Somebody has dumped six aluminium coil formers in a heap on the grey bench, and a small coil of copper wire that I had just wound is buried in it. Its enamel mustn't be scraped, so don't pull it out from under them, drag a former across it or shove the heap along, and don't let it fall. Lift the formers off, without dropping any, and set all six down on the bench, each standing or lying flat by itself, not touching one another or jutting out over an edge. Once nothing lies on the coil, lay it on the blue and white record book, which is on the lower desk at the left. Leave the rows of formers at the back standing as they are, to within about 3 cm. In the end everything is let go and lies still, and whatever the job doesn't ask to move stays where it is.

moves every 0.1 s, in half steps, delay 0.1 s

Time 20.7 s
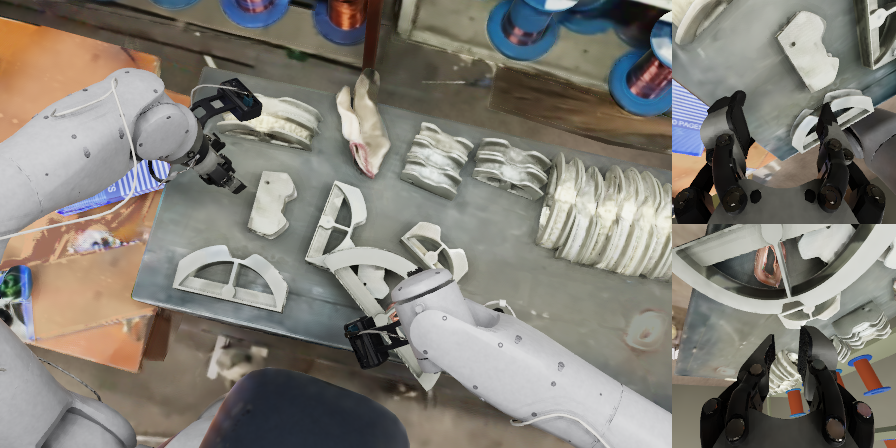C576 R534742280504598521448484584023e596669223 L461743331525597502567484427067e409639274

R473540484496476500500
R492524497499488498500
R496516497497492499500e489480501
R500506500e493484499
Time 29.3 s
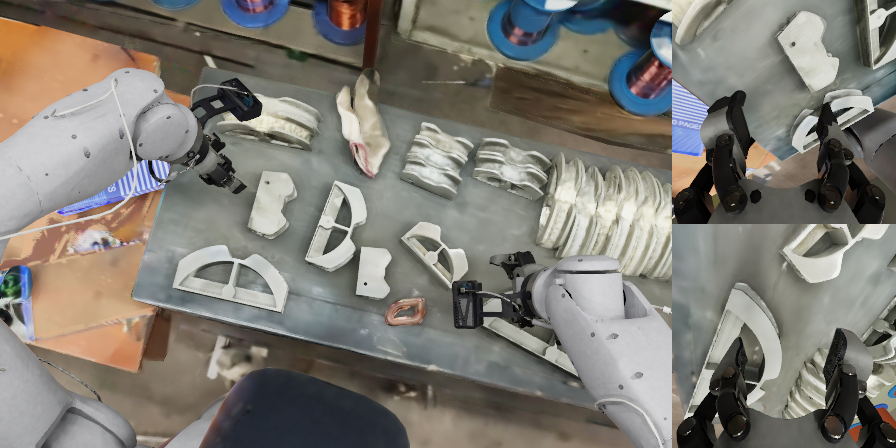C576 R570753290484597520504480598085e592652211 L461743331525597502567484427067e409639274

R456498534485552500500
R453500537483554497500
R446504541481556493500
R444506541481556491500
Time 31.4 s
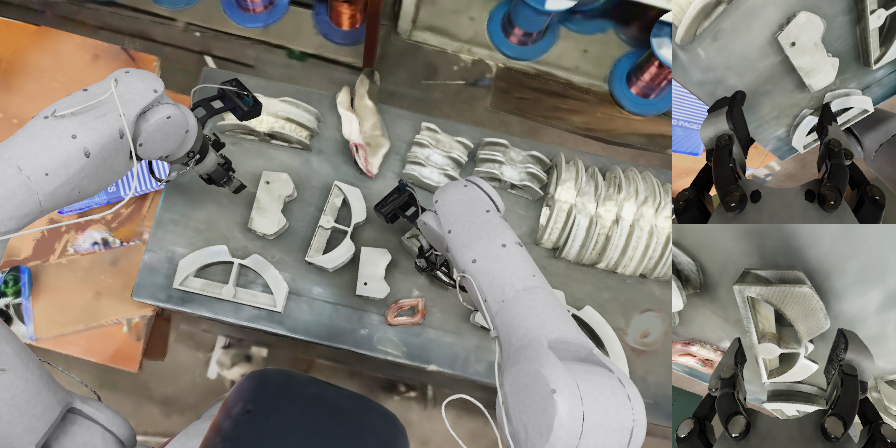C576 R550771304503600500573498568085e562660243 L461743331525597502567484427067e409639274

R498504501498502501460
R500500500500502500460
R498500501500500500460
R497500499500500500460
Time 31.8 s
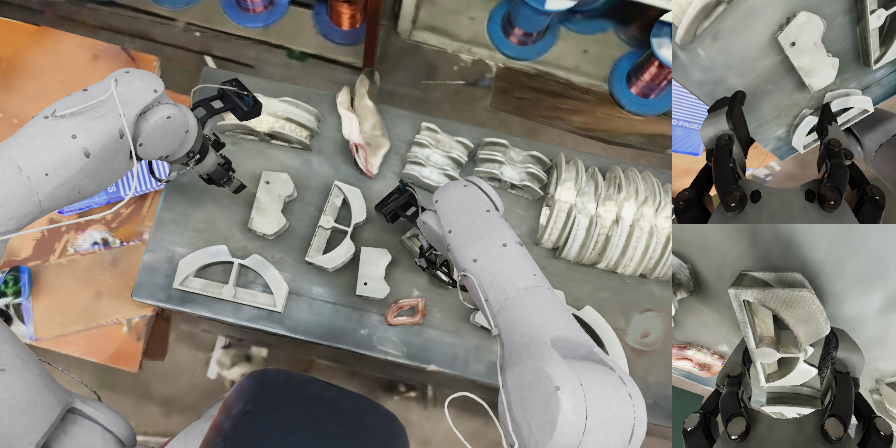C576 R550771304502600500574498568070e563661243 L461743331525597502567484427067e409639274

R497500499500500500460
R498494501
R498486501
R500470500
R500460500
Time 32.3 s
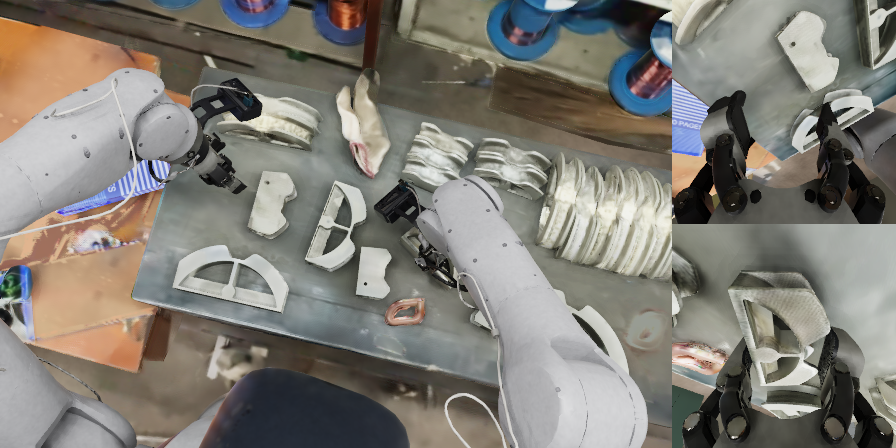C576 R549768304503600499573499568070e563659242 L461743331525597502567484427067e409639274

R501466502
R499476503
R500488500
R500494500
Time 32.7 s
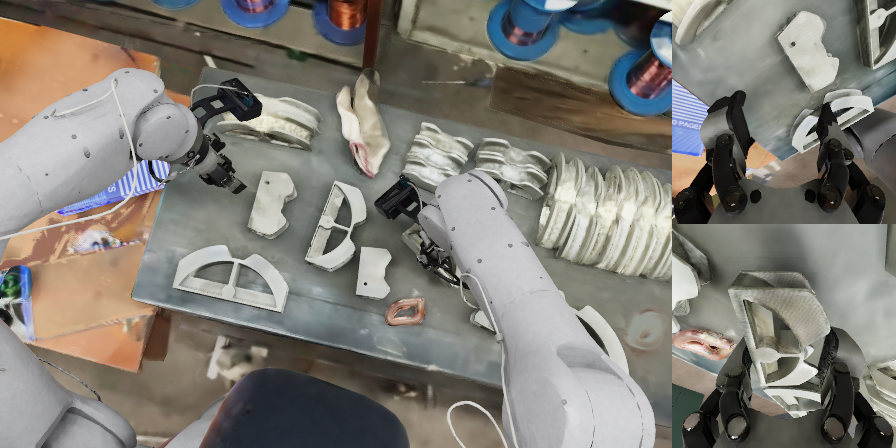C576 R549764305503600500573498568069e563657241 L461743331525597502567484427067e409639274

hold
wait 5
R505488502
R511476504500498500490
R547476520501496502490
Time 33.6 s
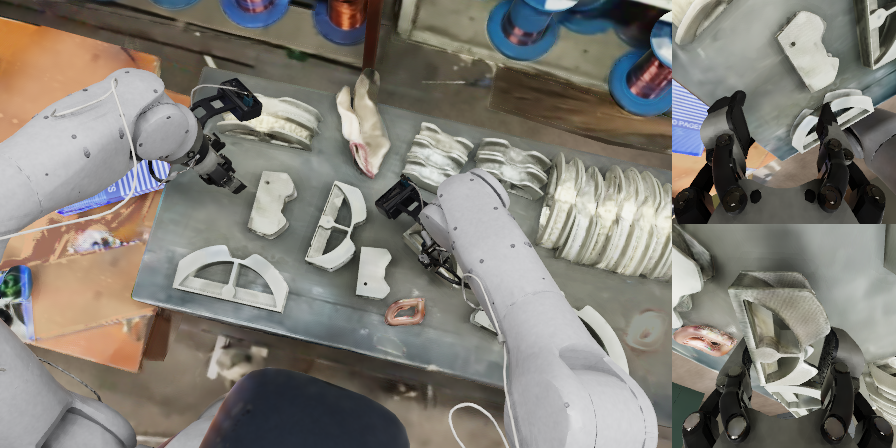C576 R550762304502600499573499569069e564657241 L461743331525597502567484427067e409639274

R580482533503494501490
R606506537502496499490
R605528535502496499490
R573544523e535554513
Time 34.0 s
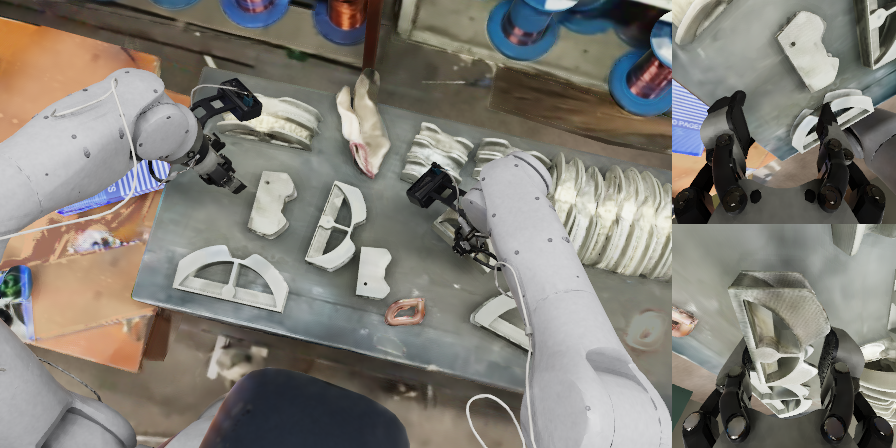C576 R569763311502600500569498573069e569662241 L461743331525597502567484427067e409639274

R539548513e525548510
R511540504
R504530503
R501520502
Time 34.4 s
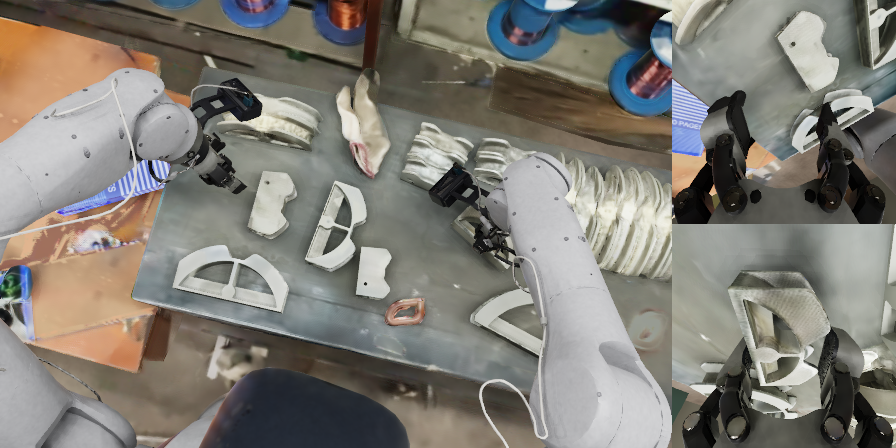C576 R572770312501600500569499572069e572668243 L461743331525597502567484427067e409639274

R503514501
R504508503
R504504503
hold
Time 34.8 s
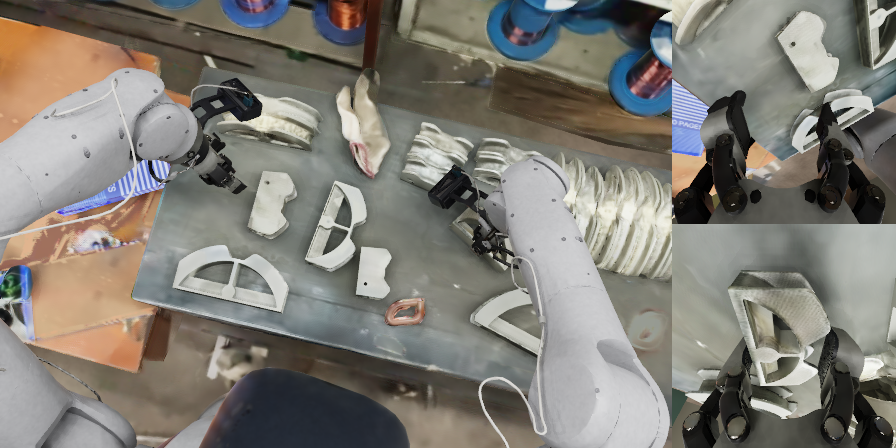C576 R572771312501600500569499572069e573670243 L461743331525597502567484427067e409639274

hold
R501502502500498500515
R501500502500498500515
R501500502500500500512
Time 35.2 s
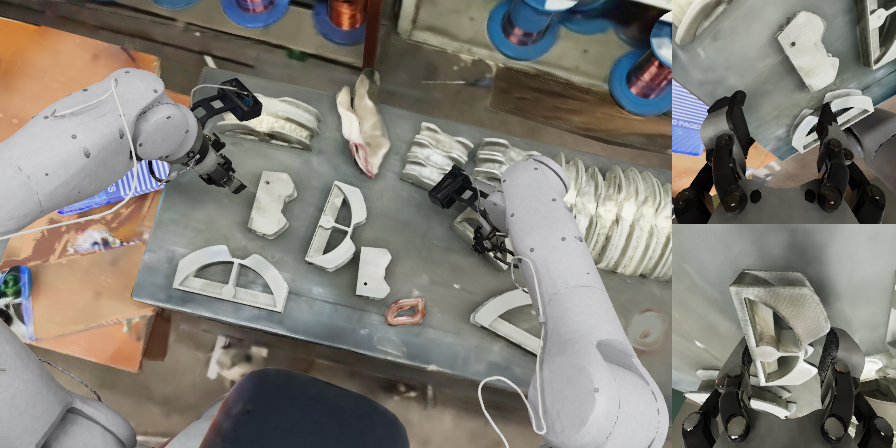C576 R573771312502600500569499573080e573670243 L461743331525597502567484427067e409639274

hold
hold
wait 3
R499486498
R499472498
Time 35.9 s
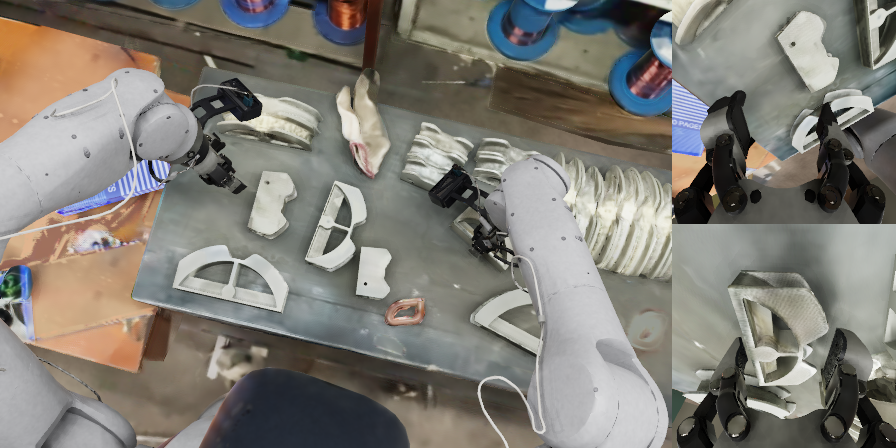C576 R573770312502600500569499572083e572668243 L461743331525597502567484427067e409639274

R478446495500490500500
R456428487500482500500
R416430477502472499507
R388444468499462498507
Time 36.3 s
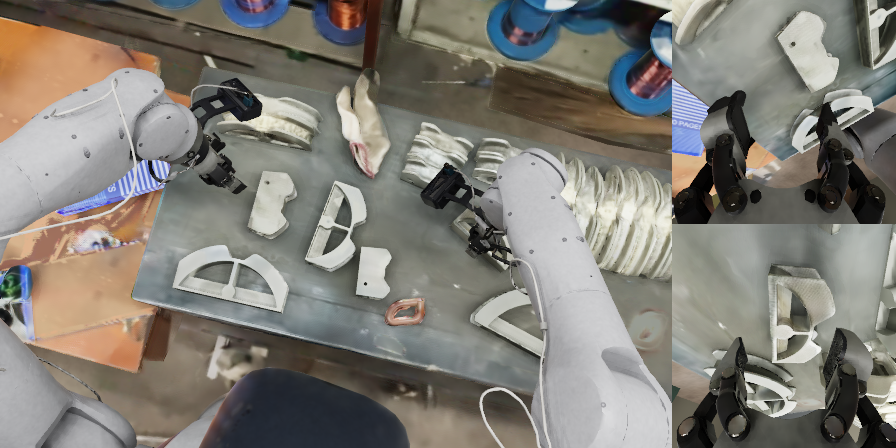C576 R565759310502600500561499580085e570661240 L461743331525597502567484427067e409639274

R369464462499454498511e480464485
R369474460499452498508e482476491
R366488454496456502512
R370496457497456499508
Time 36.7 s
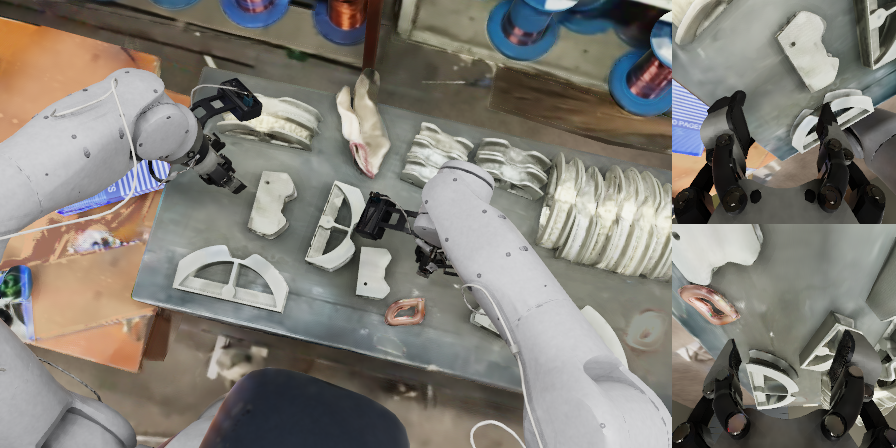C576 R539754302503600499533500594099e565655238 L461743331525597502567484427067e409639274

R388514464499464498512
R408526468500474500509e473512517
R449530480498486501505e490520516
R477528489498492501500
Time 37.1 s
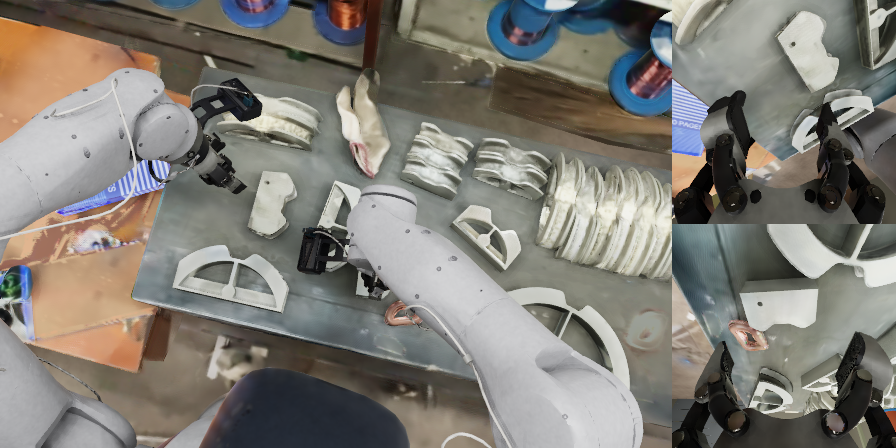C576 R520758296504600499514500599110e559655241 L461743331525597502567484427067e409639274

R495516498
R496506497
hold
hold
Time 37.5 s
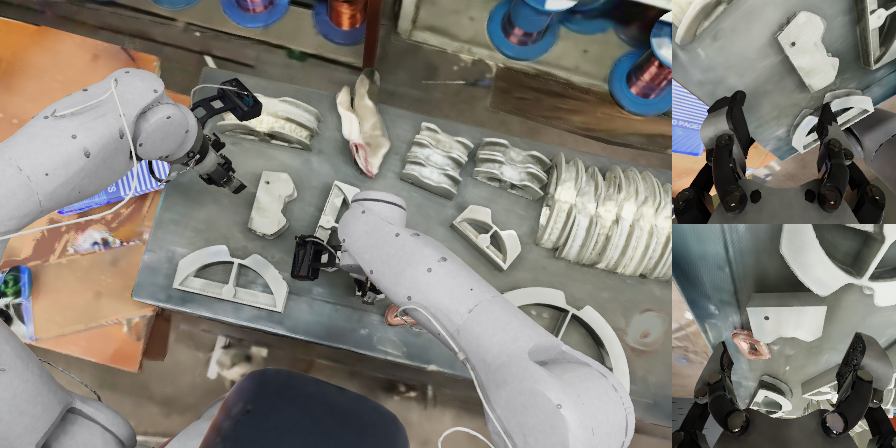C576 R520759296504600500513500599110e558657242 L461743331525597502567484427067e409639274

hold
R500508500
R500514500
R502528499501500502500
R502540499
R505546496
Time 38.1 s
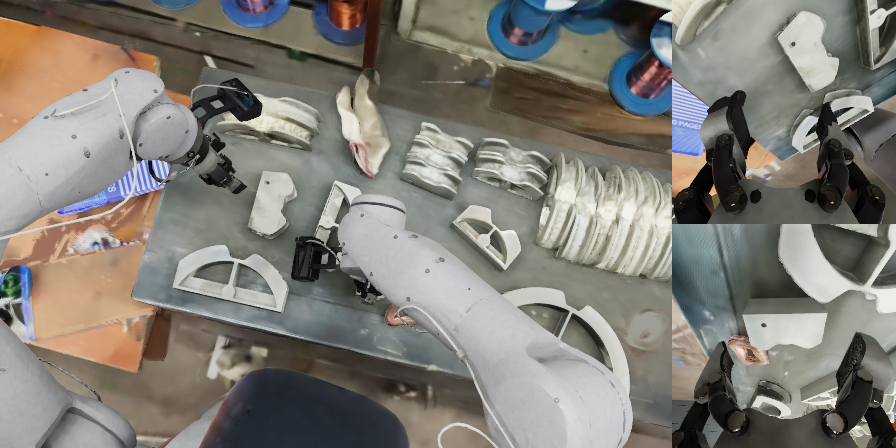C576 R520764296503600501513499599110e559659243 L461743331525597502567484427067e409639274

R503544496
R501532497
R500520500e510518507
R501508502501500502460e511512504
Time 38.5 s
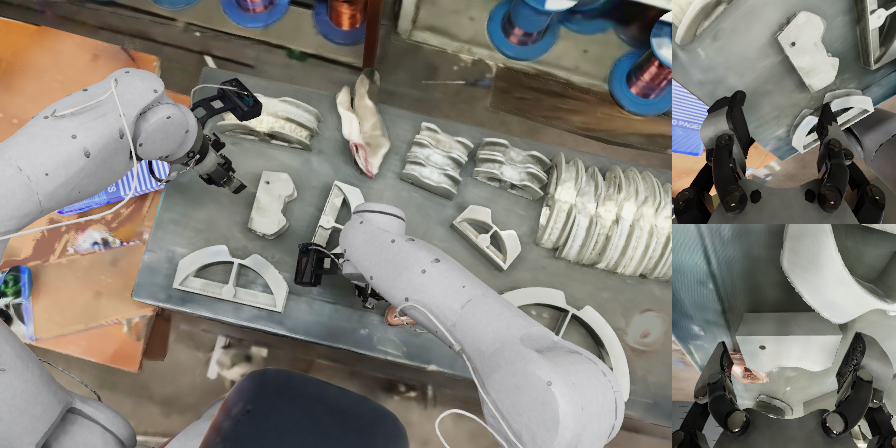C576 R521771295503600500512499599104e559662245 L461743331525597502567484427067e409639274

R498502501501500502460
R499498503501500502460
R500498500500500500460
R500498500500500500460
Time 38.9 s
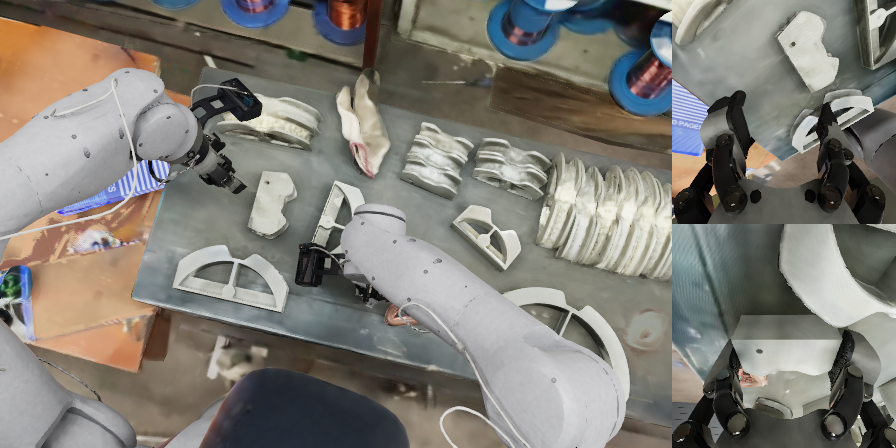C576 R521772295503600500512499599094e560663245 L461743331525597502567484427067e409639274

R500498500500500500460
R498490501
R498482501
R499462503
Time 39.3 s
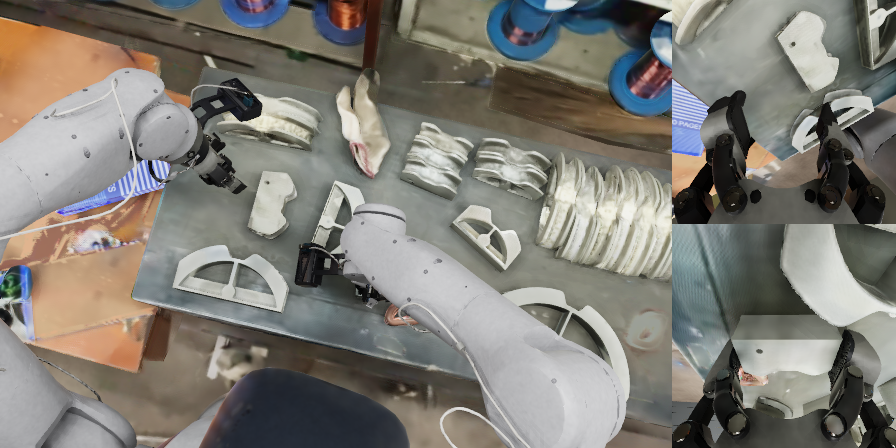C576 R520770295503600500512500599094e560662245 L461743331525597502567484427067e409639274

R501448502
R500454504
R502466504
R501484502
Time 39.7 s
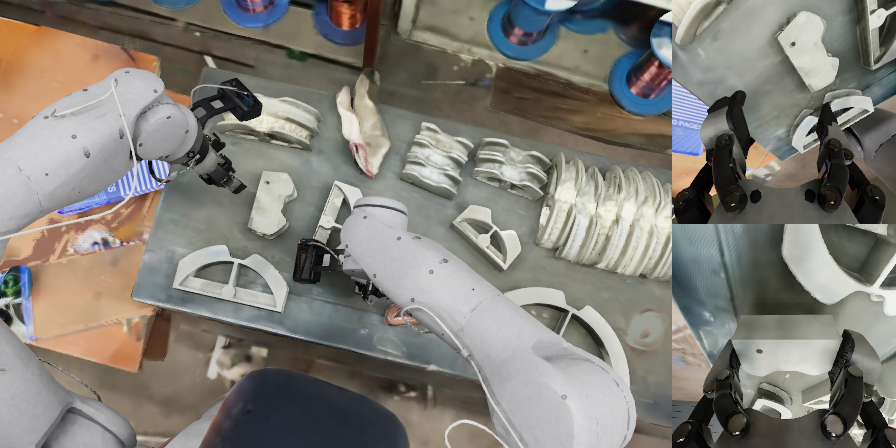C576 R520762295503600500512500599094e560658243 L461743331525597502567484427067e409639274

R501492502
hold
hold
R504488505
R508476507
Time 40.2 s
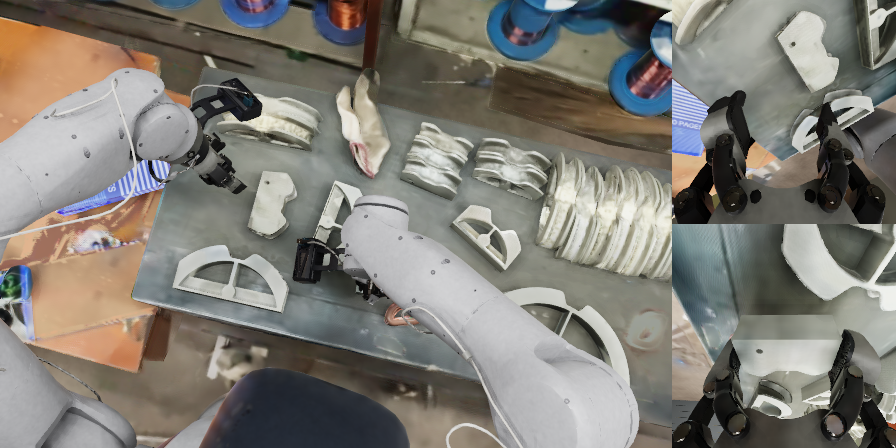C576 R521761295503600500512500599094e561658242 L461743331525597502567484427067e409639274

R534484535501508502490
R557498560503512501490
R571522566502516499490
R566538562499514498490
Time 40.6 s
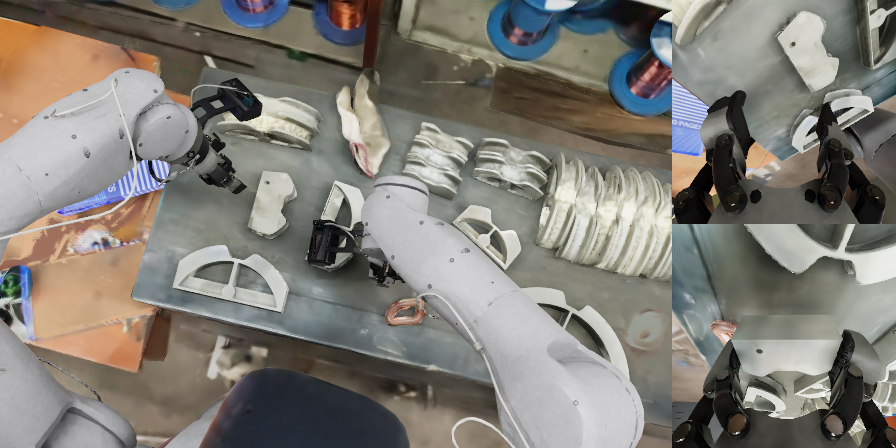C576 R529760304502600500518499598094e563661243 L461743331525597502567484427067e409639274

R545546541499510498490e516558521
R524548522500506500490e515550517
R503538505
R504526503
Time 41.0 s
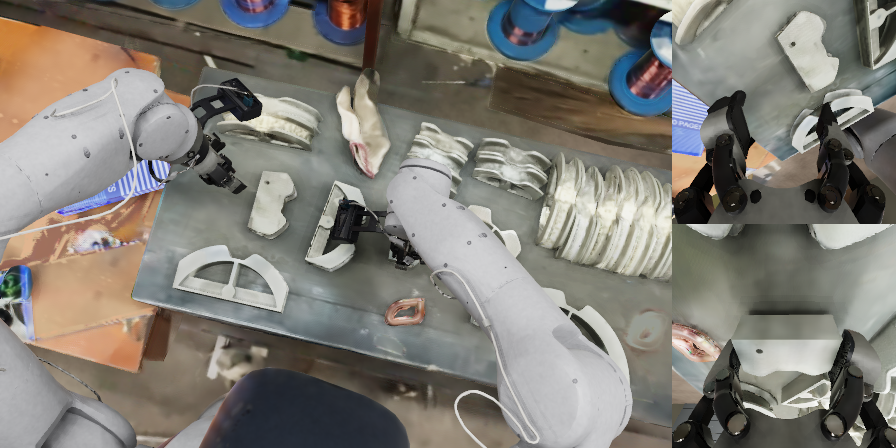C576 R535770310502600499522500597094e565670247 L461743331525597502567484427067e409639274

R504516503
R504512503
R502506504
hold
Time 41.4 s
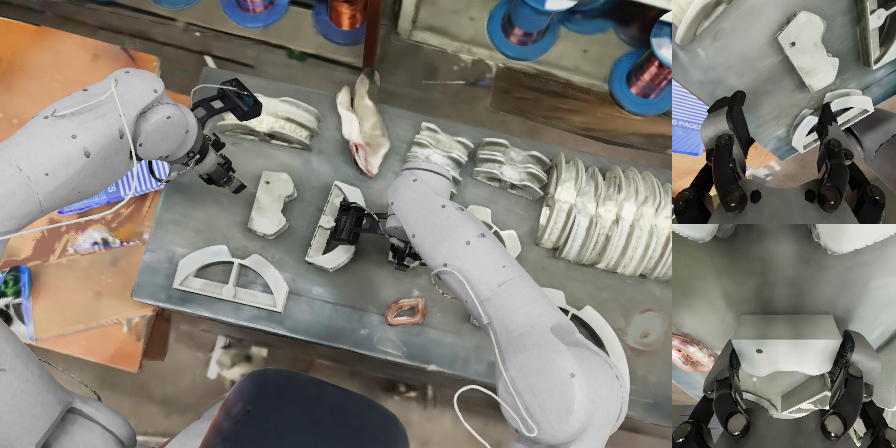C576 R536771310502600499523500597094e565671247 L461743331525597502567484427067e409639274

hold
hold
R501500502500500500515
R500500500500500500515
R500500500499500498512
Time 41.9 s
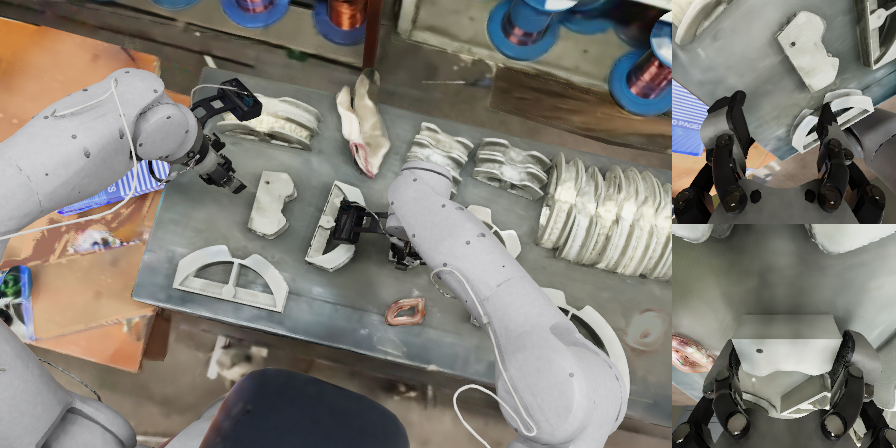C576 R536771310502600500523500597105e564672247 L461743331525597502567484427067e409639274

hold
hold
hold
hold
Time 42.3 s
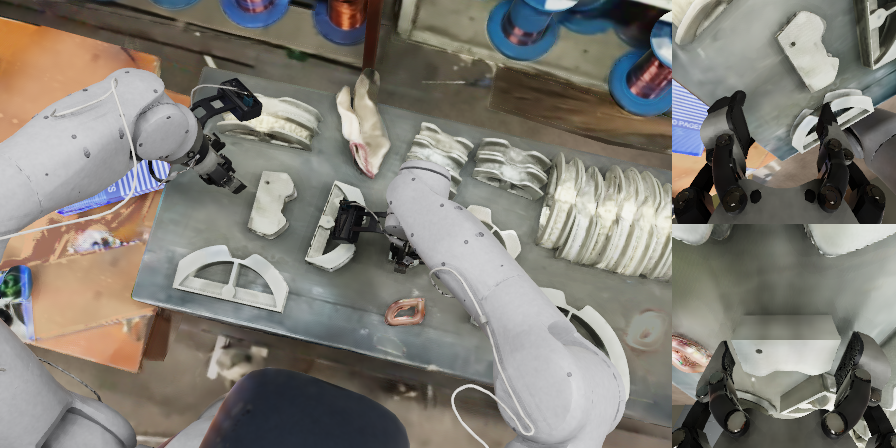C576 R536771310503600500523500597107e564671247 L461743331525597502567484427067e410639274

R501488497 L505488497498498501500
R499474498 L510478493499496503500
R516446492503502501500 L550484483499490507500
R533426485505502502500 L584498467495482509500
R570422470506502504500 L610522453492476515507
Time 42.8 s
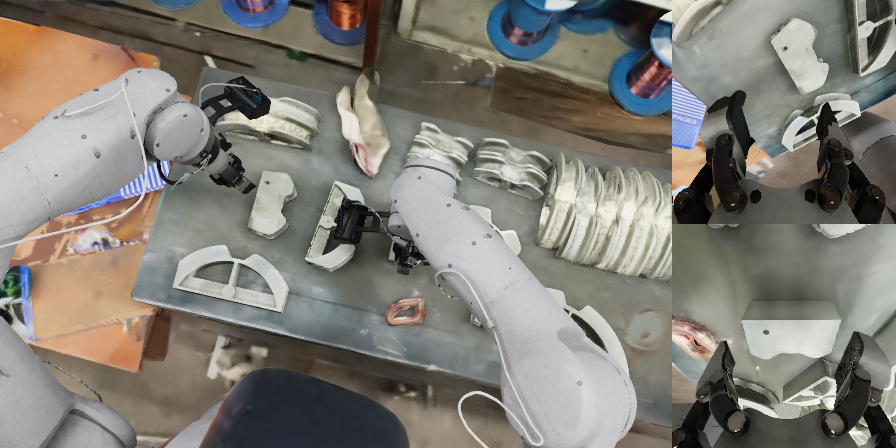C576 R539763308503600500524499597107e570666242 L470740328521598502574486435067e417637274

R592428455507502506500e600462422 L618540451491470519507
R610442447508504507500e615480406 L625550450491468519508e609528531
R611454444509506509500 L624554453494468520500e607542531
R614464442509506509500 L606558457495476513506
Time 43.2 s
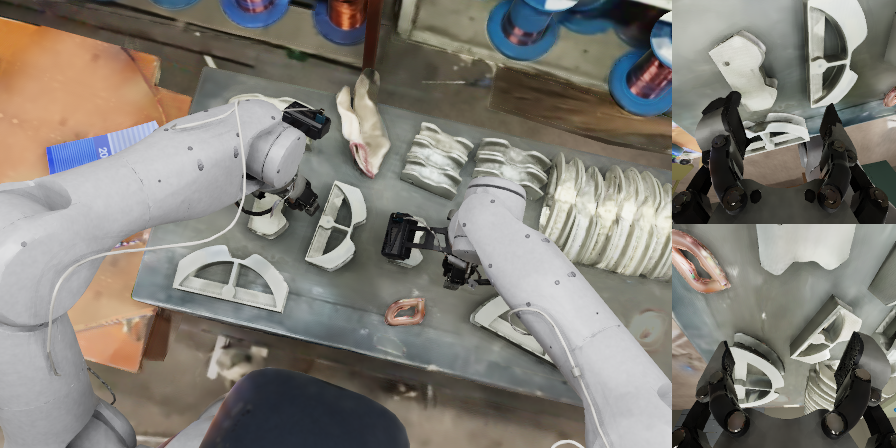C576 R562750296498600506525495597107e589661224 L496751318505600500591496459077e439641279

R615472439509506509500 L587562464498484510500
R615480439509506509500e586534387 L544550481499490507500
R615484439509506509500e575548387 L522536490499496503500
R607486446509506509500 L506516499
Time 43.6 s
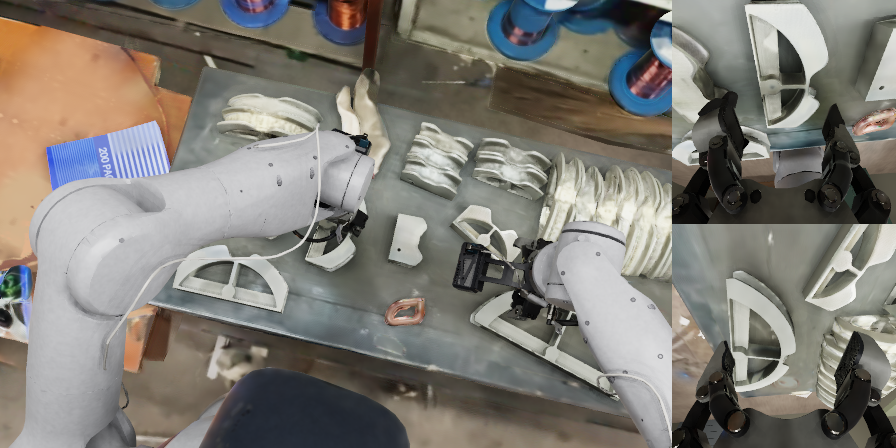C576 R583747286494599510527492596107e602663206 L505759314501600500594499465080e450647281

R599486452508506507500 L504506498
R570482465504504505500
R544476477e441386492
R536468488e443404505
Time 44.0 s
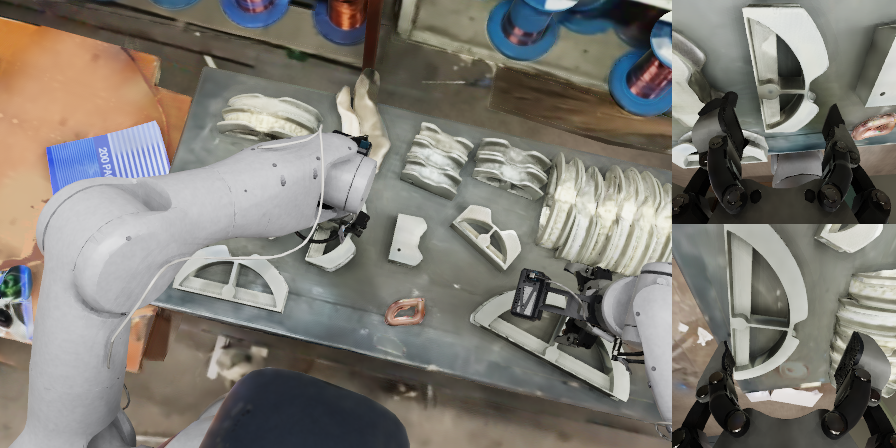C576 R596745278488598514529490595107e605661194 L505759314501600500594499465080e450648282

R526474494501502493500
R508488498
R502496499e490488502
Re491490504
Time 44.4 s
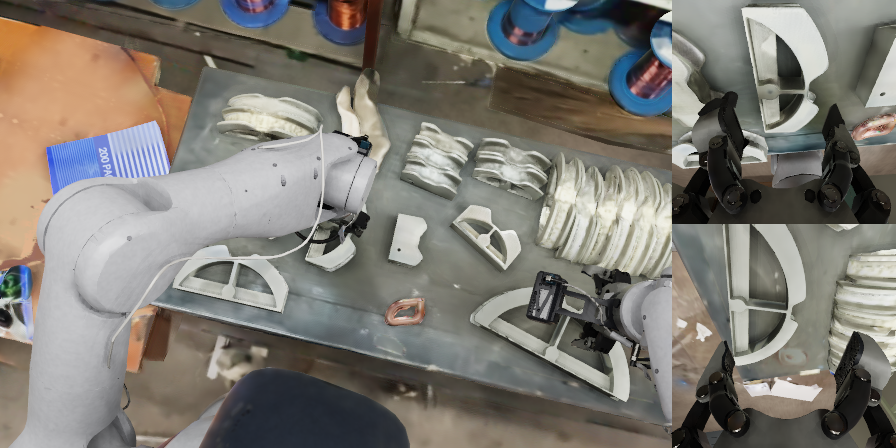C576 R599742277491599514530489595107e599652195 L505760314501600500594499465080e450648282

hold
hold
hold
L500506500
L501514502
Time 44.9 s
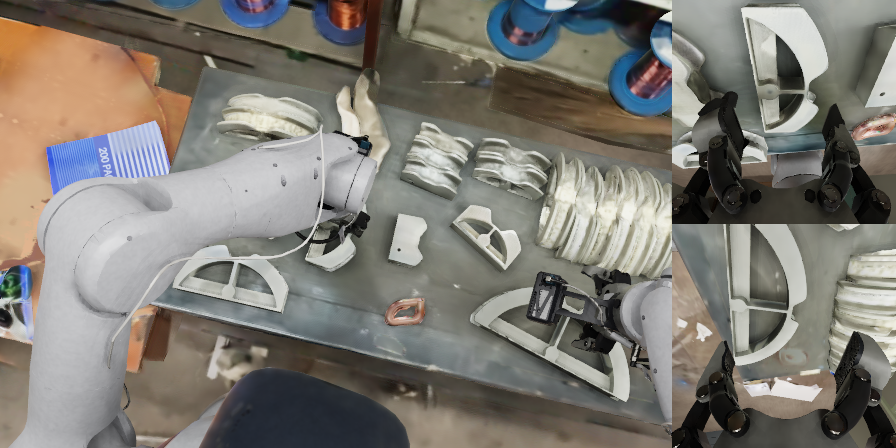C576 R599742277491599514530489595107e598651195 L505760314501600500594499465080e451649282

L499532503
L499544503
L498548501
L500546500
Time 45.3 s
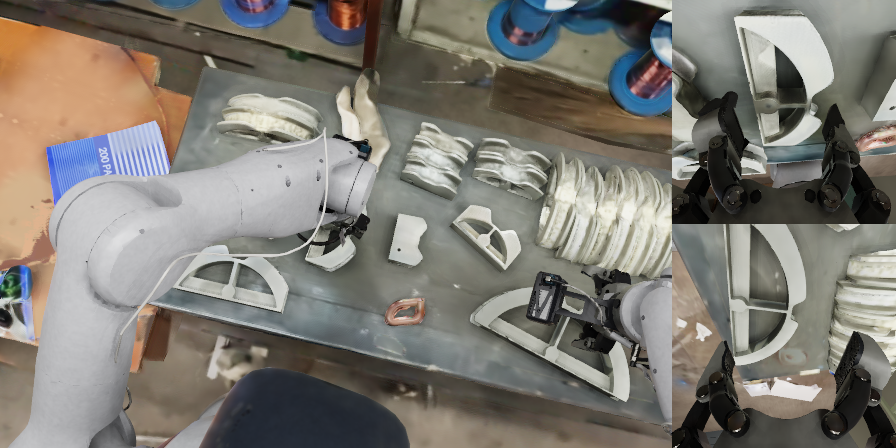C576 R599742277491599514530489595107e598651195 L506767315501600500594499465080e452652284

L498534501
L497522499
L498510501499500498460
L498504501499500498460
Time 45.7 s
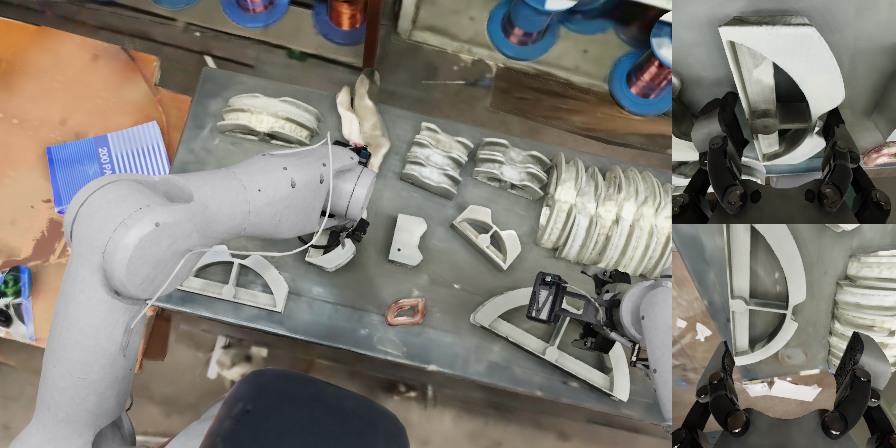C576 R599742278491599514530489595107e598651195 L506772315501600500594499465068e453656286

L498502501500500500460
L498502501500500500460
L498502501500500500460
L498502501500500500460
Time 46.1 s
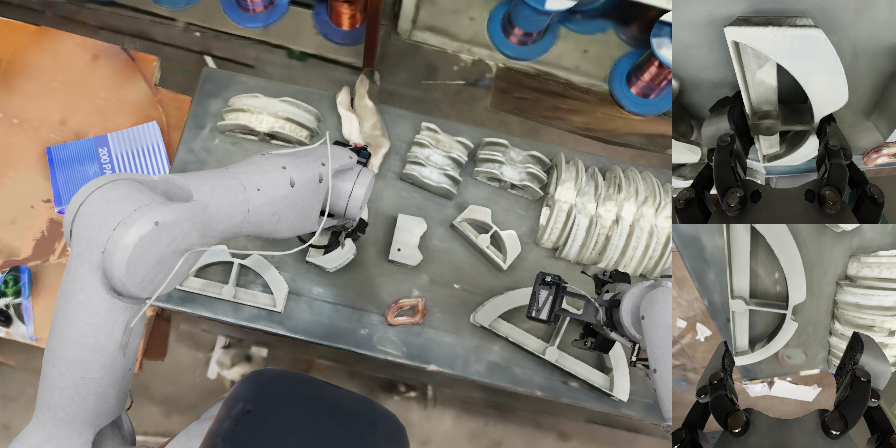C576 R599742277491599514530489595107e598651195 L506772315501600500594499465064e453655286

L498494501
L498488501
L498472501
L501458502
L504462503
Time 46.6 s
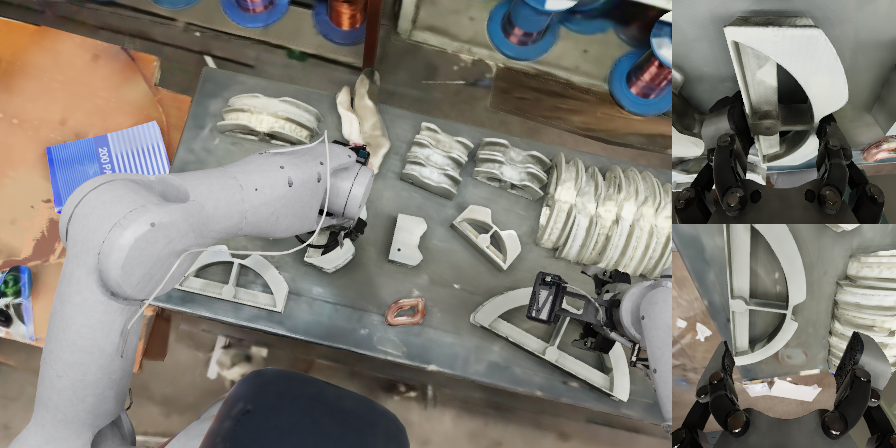C576 R599742277491599514530489595107e598651195 L505768315501600499594499466064e452654285

L504472503
L503484501
L504490503
L503494501
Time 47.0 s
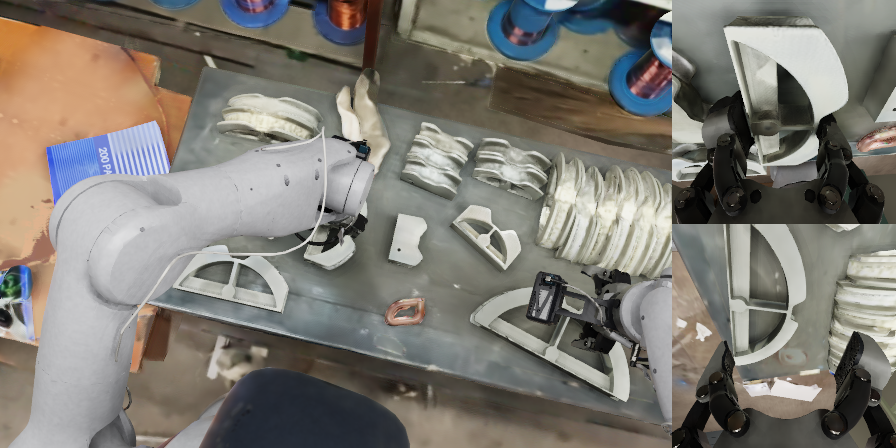C576 R599742277491599514530489595107e598651195 L505766315501600499594499466064e451652284

L503494501
L503494501
L503494501
L501494502
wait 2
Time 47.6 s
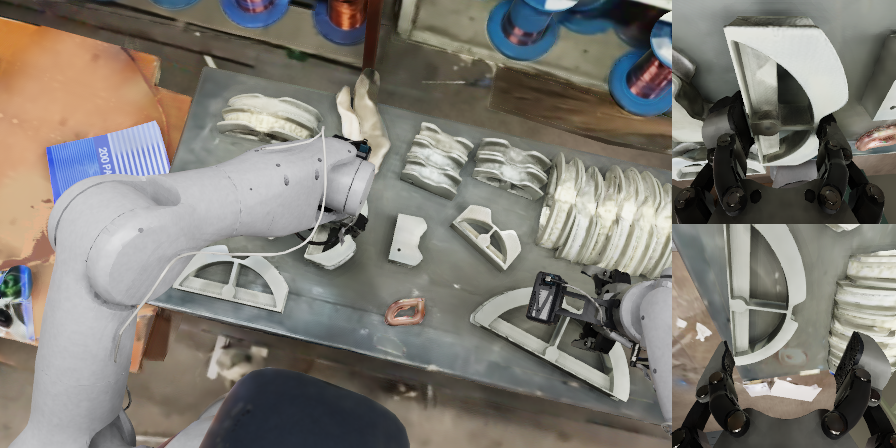C576 R599742277491599514530489595107e598651195 L505765315501600500594499465064e451651283

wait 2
L500490496
L503482492500502500490
L507484459501508502490
L511490429502514504490
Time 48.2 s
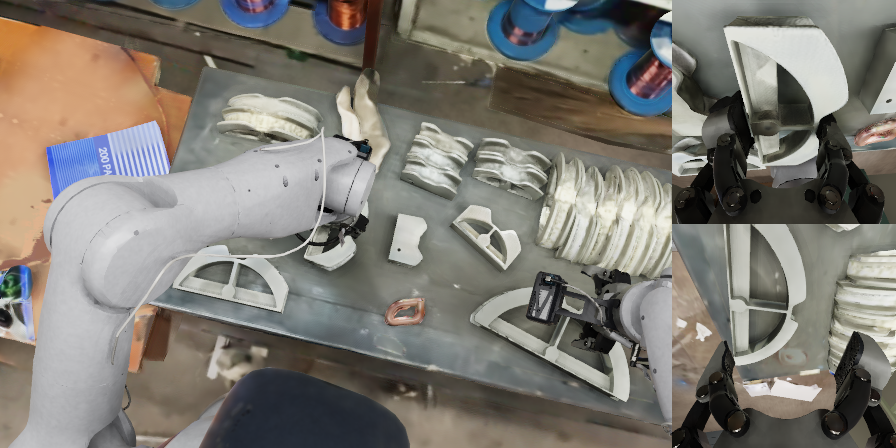C576 R599742277491599514530489595108e598651195 L506762312501600500593500464064e451649282

L515510414501516502490
L513524419501516502490
L504536443499512503490
L503538470501506502490
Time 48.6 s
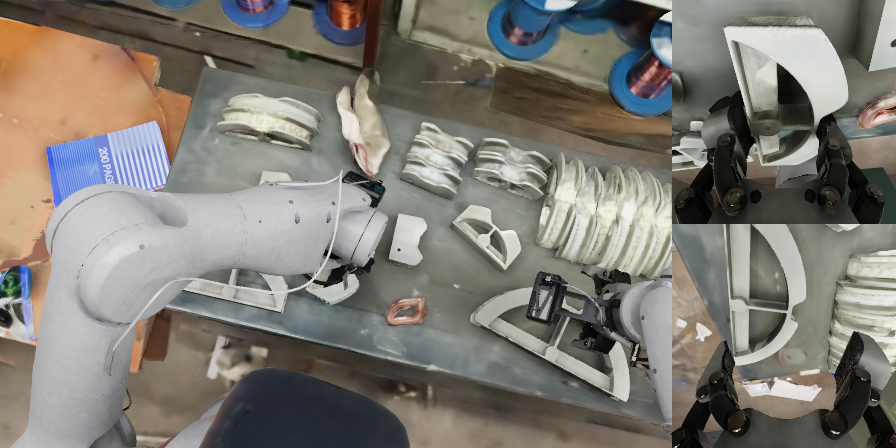C576 R599742277491599514530489595108e598651195 L508766297499600501589501454064e453647280

L499534489
L498526492e500522515
L499518498e498518514
L502514499
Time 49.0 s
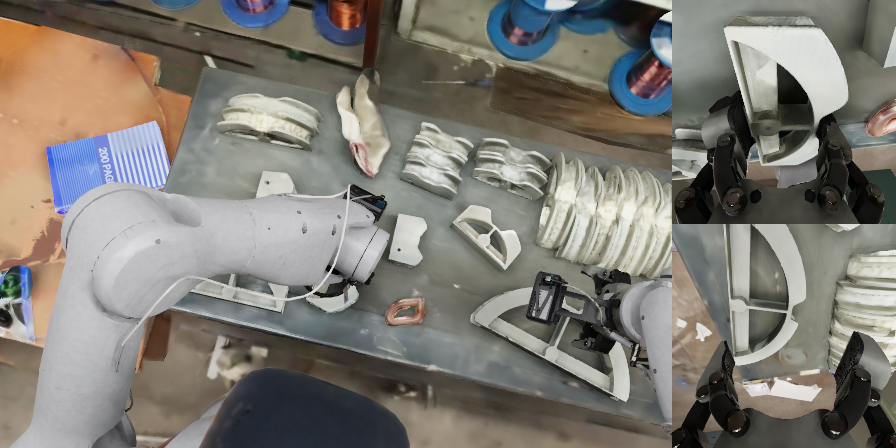C576 R599742277491599514530489595107e598651195 L508771296499600502588502453064e455650281

L502508499
L502504499
hold
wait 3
L500502500498500501515
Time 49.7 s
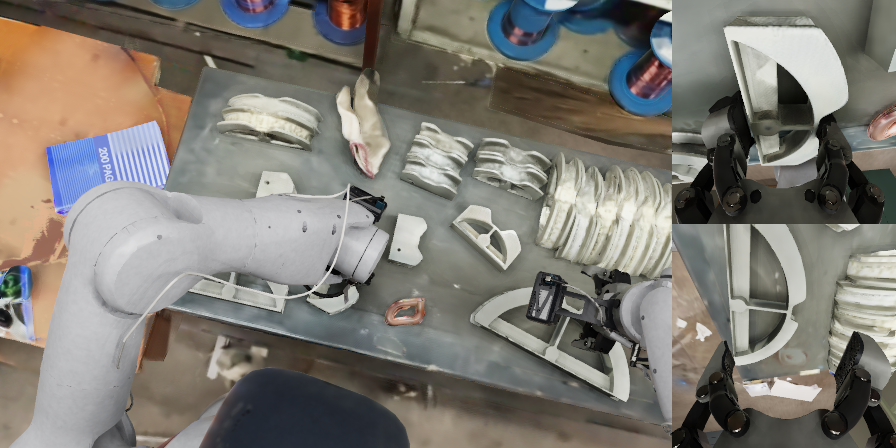C576 R599742277491599514530489595108e598651195 L508772296499600501588502453065e455651282

L500502500498500501515
L498502501500500500512
hold
hold
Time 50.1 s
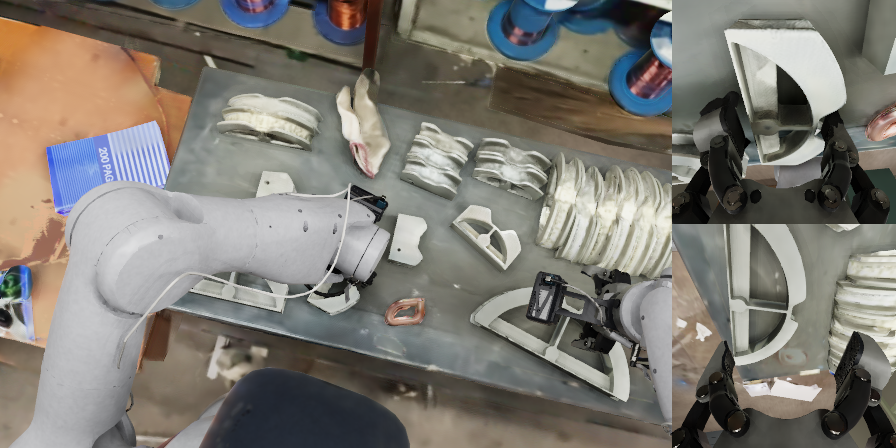C576 R599742277491599514530489595108e598651195 L508772296499600501588502453077e455651282

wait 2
R500498500 L500486500
R502498499 L500472500
R514490491490500493500 L517440494499516498500
R526484485481500487500e388412577 L530418484497532499500
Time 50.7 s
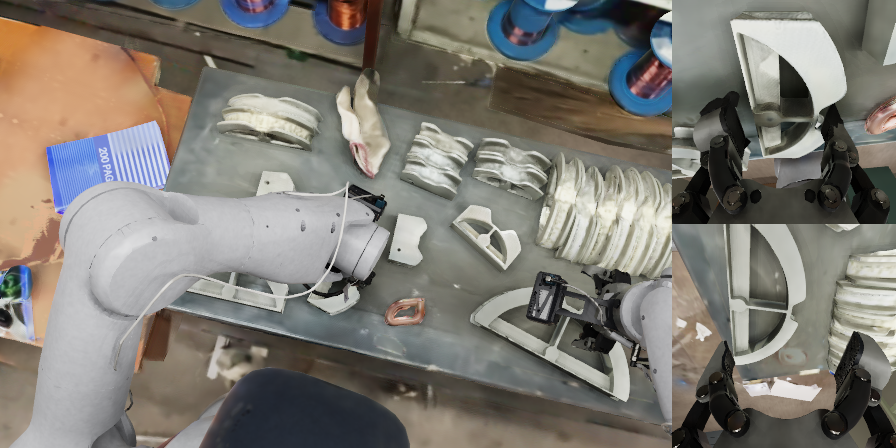C576 R599742277490599512530491595108e594648198 L508767294498600499586501450077e455649280

R567494478478500477500 L560430472497556499500
R591514468480500476500 L582450462496572497500
R580520469501502497500 L586470453495576498492
R562514477521502517500e555522448 L586480453496576495492
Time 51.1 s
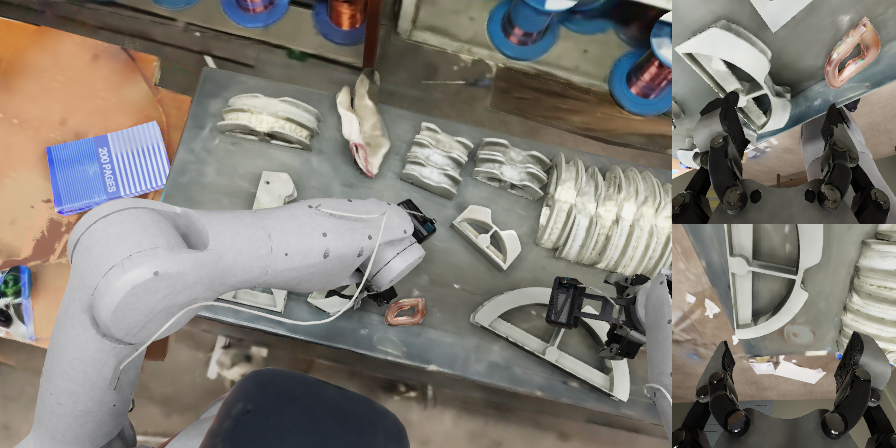C576 R614743271498600505528495596108e584641205 L524755285498600496546497411073e462647275

R538498487523504520500e536512454 L578502455496566495491e544540504
R522486490512504512500 L570516456494554496495e540550510
R509486500506500504500 L546524467494532496493
R505494502e480488514 L523526483499516498495
